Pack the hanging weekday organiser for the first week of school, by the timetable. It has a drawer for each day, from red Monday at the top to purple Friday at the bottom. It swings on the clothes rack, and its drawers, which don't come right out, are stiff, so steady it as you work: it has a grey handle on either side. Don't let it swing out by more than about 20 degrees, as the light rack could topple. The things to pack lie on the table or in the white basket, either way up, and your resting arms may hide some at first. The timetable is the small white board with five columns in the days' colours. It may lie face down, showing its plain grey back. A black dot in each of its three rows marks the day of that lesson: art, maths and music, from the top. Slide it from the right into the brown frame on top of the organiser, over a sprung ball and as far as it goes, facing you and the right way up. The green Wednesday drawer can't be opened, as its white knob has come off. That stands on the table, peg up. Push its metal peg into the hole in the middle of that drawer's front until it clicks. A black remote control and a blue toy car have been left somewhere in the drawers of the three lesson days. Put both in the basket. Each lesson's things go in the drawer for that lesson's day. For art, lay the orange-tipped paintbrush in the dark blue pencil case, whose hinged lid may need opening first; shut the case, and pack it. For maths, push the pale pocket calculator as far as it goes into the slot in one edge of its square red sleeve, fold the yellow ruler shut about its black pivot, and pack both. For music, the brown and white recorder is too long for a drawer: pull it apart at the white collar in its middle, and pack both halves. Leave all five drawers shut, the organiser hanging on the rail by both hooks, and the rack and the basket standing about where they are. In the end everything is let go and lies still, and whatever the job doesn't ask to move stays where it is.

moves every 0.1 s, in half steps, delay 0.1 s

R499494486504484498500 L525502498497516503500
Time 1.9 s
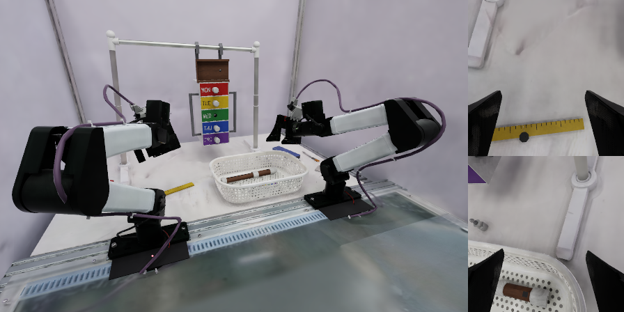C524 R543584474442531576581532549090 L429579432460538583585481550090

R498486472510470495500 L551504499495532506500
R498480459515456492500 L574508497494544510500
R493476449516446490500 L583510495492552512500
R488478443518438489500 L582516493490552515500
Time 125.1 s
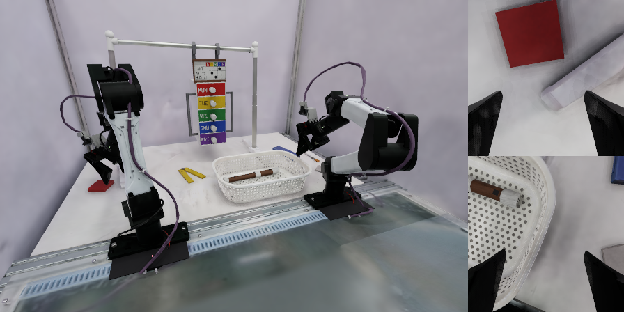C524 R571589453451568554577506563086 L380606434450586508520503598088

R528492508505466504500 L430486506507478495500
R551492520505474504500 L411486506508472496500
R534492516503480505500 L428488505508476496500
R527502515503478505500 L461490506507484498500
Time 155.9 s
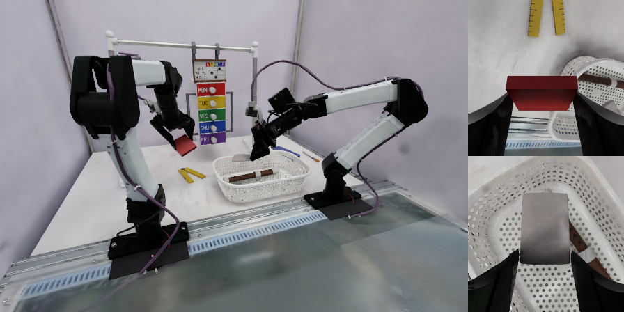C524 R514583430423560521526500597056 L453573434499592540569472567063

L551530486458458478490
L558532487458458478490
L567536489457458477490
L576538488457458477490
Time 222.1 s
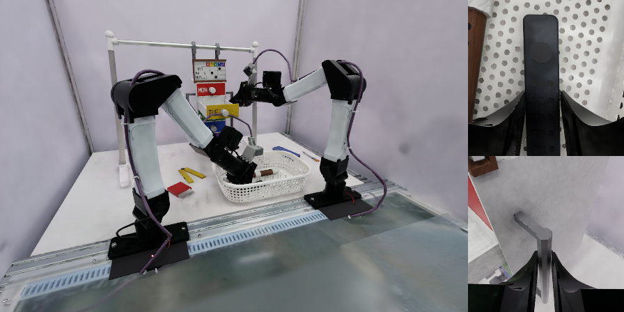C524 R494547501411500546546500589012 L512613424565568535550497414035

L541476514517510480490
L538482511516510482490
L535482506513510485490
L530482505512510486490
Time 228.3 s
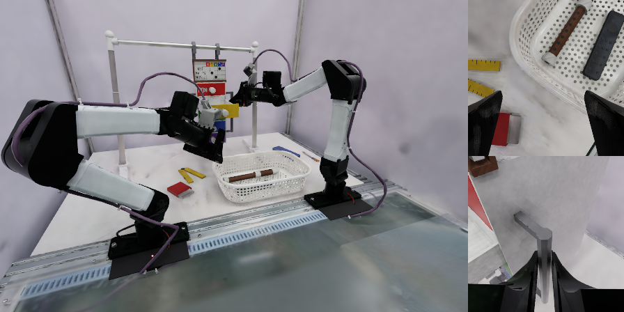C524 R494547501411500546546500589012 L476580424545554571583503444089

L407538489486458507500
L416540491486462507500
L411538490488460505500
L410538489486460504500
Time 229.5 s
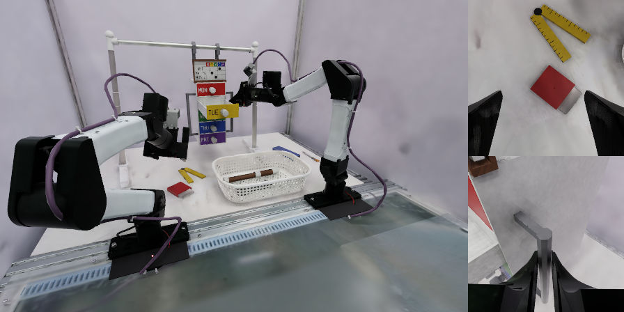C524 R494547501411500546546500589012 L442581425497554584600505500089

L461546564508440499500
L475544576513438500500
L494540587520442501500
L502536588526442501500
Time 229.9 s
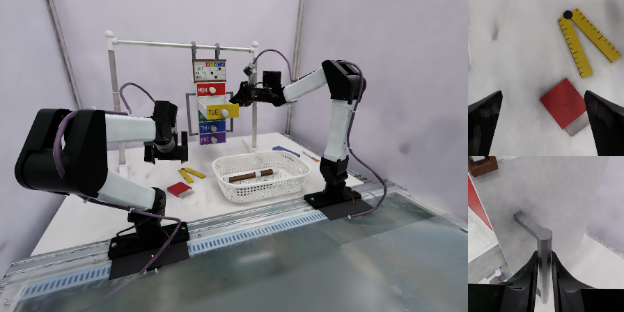C524 R494547501411500546546500589012 L440590434477556579597508523089

L504526579528446500500
L509520579531448500500
L512516581531450500500
L518508584531452500500
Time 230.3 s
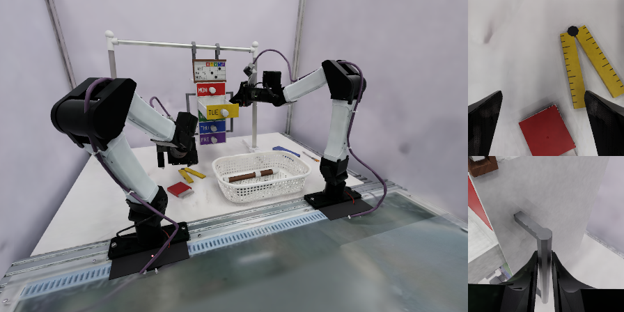C524 R494547501411500546546500589012 L443598444460551576590509542089

L510500566530462499500
L506498552527466499500
L502502541523470501500
L506508539517472501500
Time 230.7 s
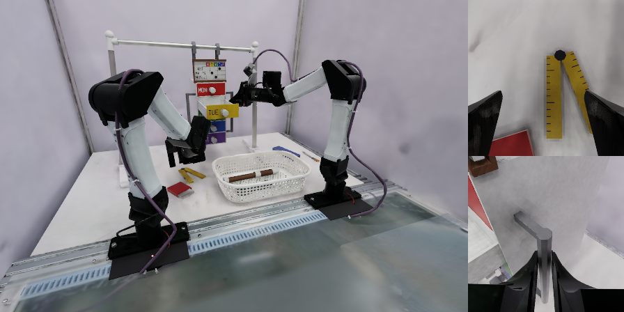C524 R494547501411500546546500589012 L446599454449543575584504555089

L507514532513476503500
L502514523510478503500
L497512516507480504500
L497512516507482504500
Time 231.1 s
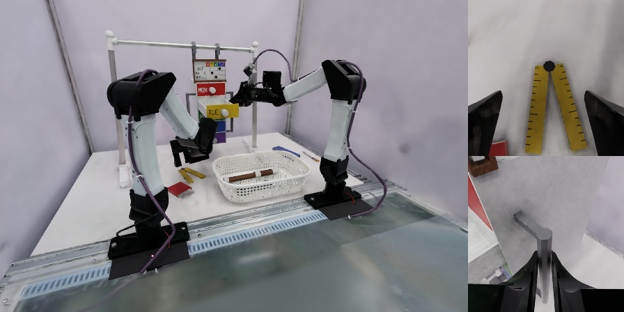C524 R494547501411500546546500589012 L448601458444540572579501561089

L500508516507484504500
L501508517505486504500
L503508515505488504500
L498508509503490505500
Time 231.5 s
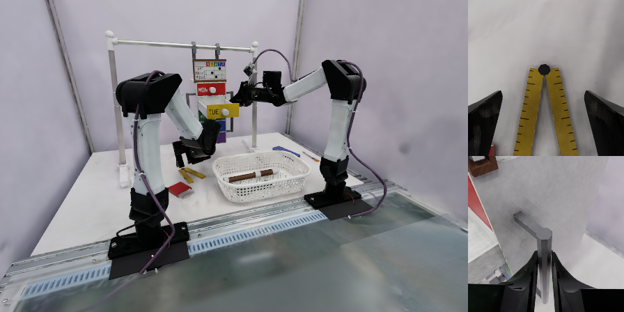C524 R494547501411500546546501589012 L449601462441538571576498564089

L493510499499490507500
L491512495499492507500
L492512494498492506500
L492514494496494507500
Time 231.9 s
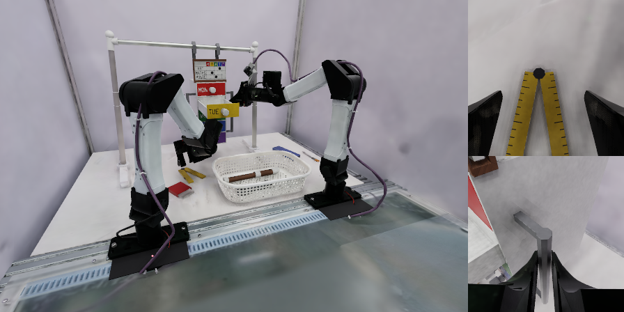C524 R494547501411500546546501589012 L450601462440537571575497566089

L492514494496494507500
L492514494495496506500
L494512492496496505500
L495504493
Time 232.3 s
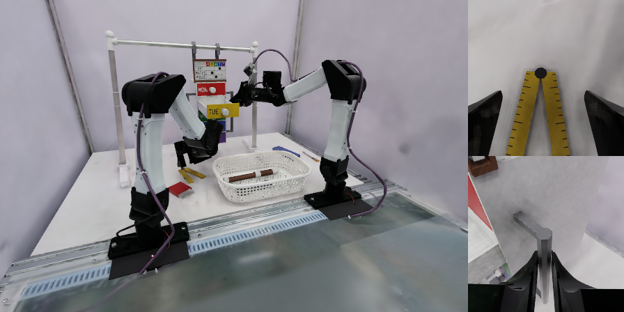C524 R494547501411500546546501589012 L449602462438537569574499567089

L495502496
hold
hold
hold
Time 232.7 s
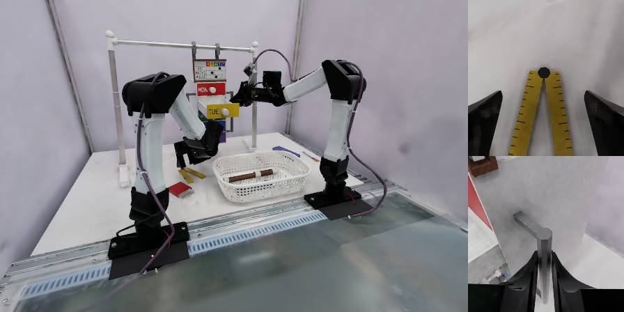C524 R494547501411500546546501589012 L449602462437536569574500568089

L500518500491502495500
L500534500483504489500
L501546498479506482500
L503550500477508478500
L503546500480508478500
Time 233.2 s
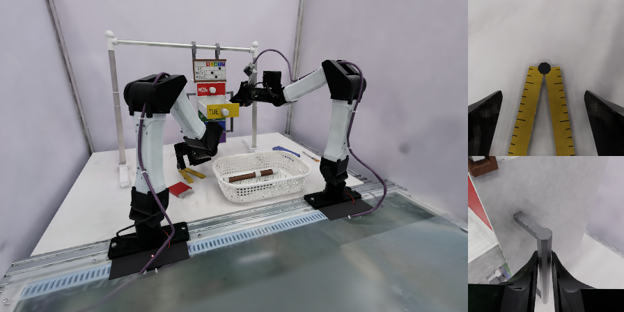C524 R494547501411500546546501589012 L448606461439543566574502567089

L507534501484506481500
L510530501487506484500
L510526501489506485500
L507528501487506484500
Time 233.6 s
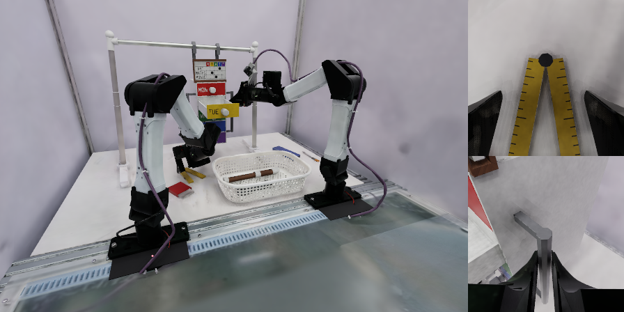C524 R494547501411500546546501589012 L449610461442550564575502566089

L504530501487506484500
L505528504487506484500
L506522502490504487500
L507516504493504489500
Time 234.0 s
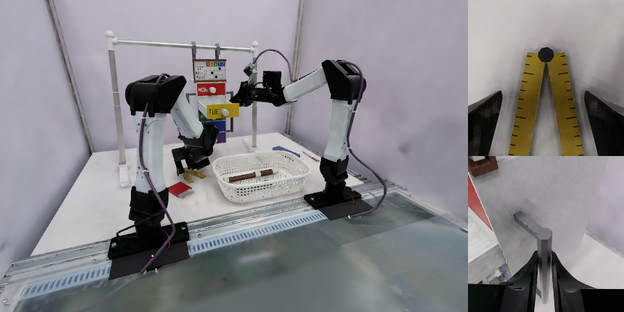C524 R494547501411500546546501589012 L448613461445556562576502565089

L507510504495504490500
L506508502496504492500
L505506504498502493500
L503506503498502493500
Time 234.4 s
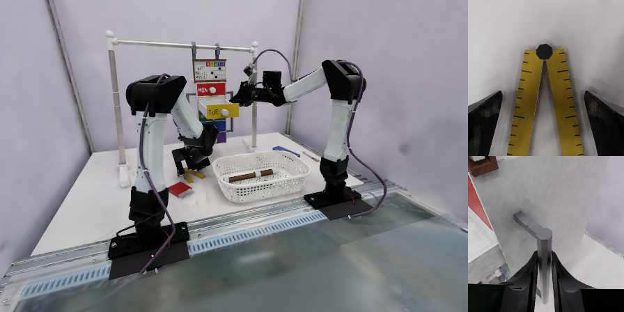C524 R494547501411500546546500589012 L449614461446558562576502565089

L503504503500502494500
L503504503
hold
hold
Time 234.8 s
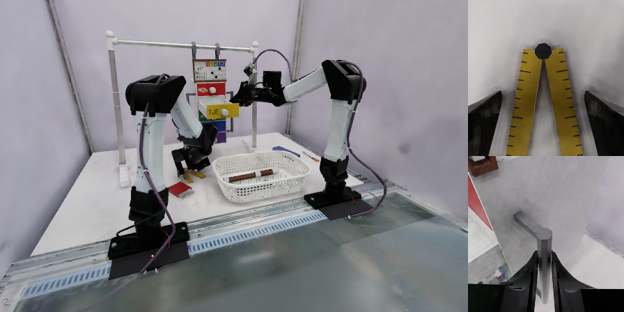C524 R494547501411500546546500589012 L449614461447559561576501564089

hold
L502500501500500497460
L502500501501500498460
L500500500500500500460
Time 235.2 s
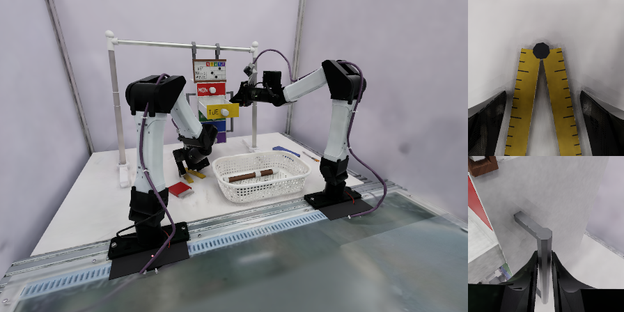C524 R494547501411500546546500589012 L449614461449560562577500564052

L498500499500500500460
L497500497499500502460
L497500497499500502460
L497500497499500502460
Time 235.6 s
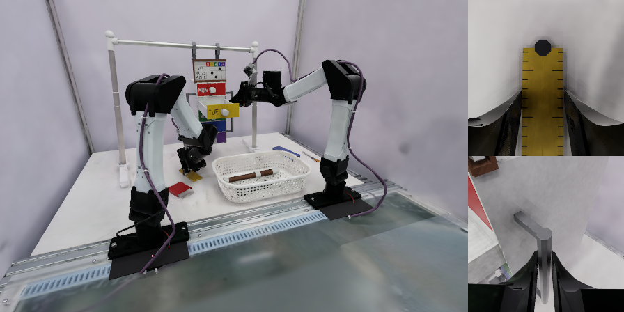C524 R494547501411500546546500589012 L449614461449560562577500564043

L497500497499500502460
L497470497509500508490
L497438497517500514490
L469416490527506515490
L442394485537514515490
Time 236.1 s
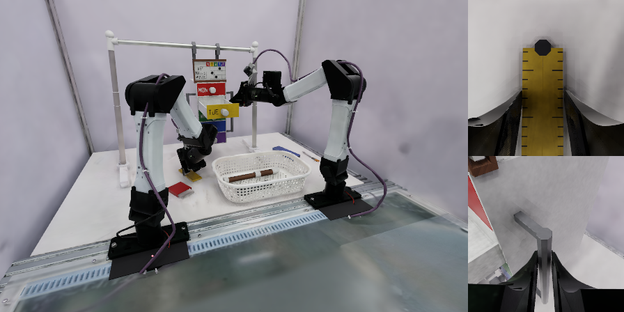C524 R494547501411500546546500589012 L449612460448558563577500563043

L421400482539520510490
L411412493539524504490
L419428502535530498490
L457446511527530499490
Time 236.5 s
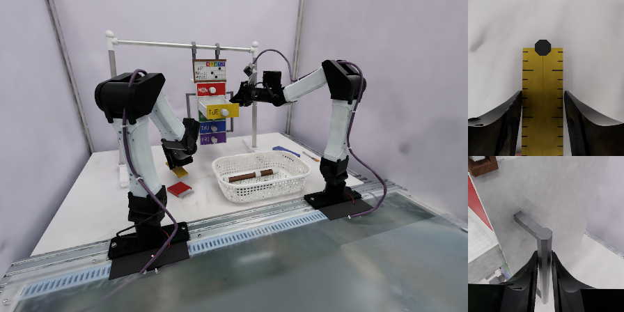C524 R494547501411500546546500589012 L433603454450548573580494559043

L471430509533538502490
L475410508540544502490
L502378501545544509490
L529346506548538517490
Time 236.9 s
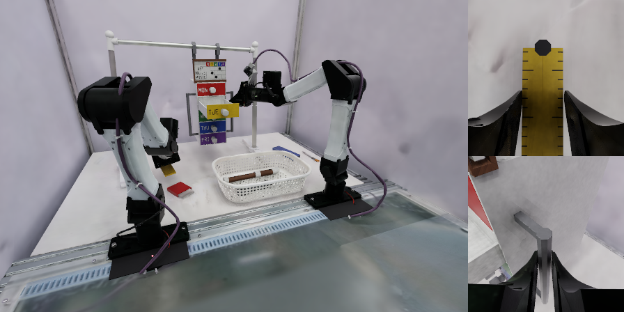C524 R494547501411500546546500589012 L424596451459540582586486549043

L578332516536534520490
L590340511520526517490
L581346506495514509490
L566354496478500505490
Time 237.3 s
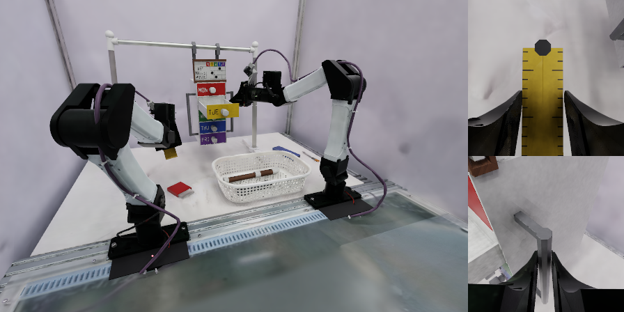C524 R494547501411500546546500589012 L437571454473524593594485531043

L558370484462492502490
L556394474453490500490
L554420467445488500490
L552430463442486501490
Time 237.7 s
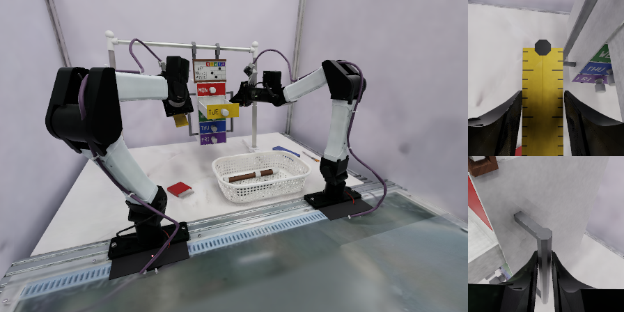C524 R494547501411500546546500589012 L449545457474535590594488532043

L563434469448490500490
L572434477456492499490
L570462486469496500490
L566482493479500500490
